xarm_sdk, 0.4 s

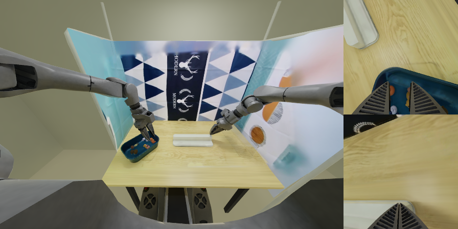R 334 -284 67, 27 38 -88, -4 -91 -41, 0. L 252 166 108, 2 -24 -97, -88 45 -13, 37. Base. Camera -238 25 578, 86 0 -51, 0 -100 0
right.set_servo_cartesian([334.0, -284.4, 67.2, -155.2, -13.5, -8.9])
right.set_gripper_position(0)
left.set_servo_cartesian([251.9, 166.1, 108.1, -172.2, -11.8, -118.6])
left.set_gripper_position(264)
base.move(0.0, 0.0, 0.0)

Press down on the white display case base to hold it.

right.set_servo_cartesian([334.2, -284.4, 67.3, -155.2, -13.5, -8.8])
left.set_servo_cartesian([246.4, 222.2, 104.0, -172.1, -11.8, -122.5])
left.set_gripper_position(269)
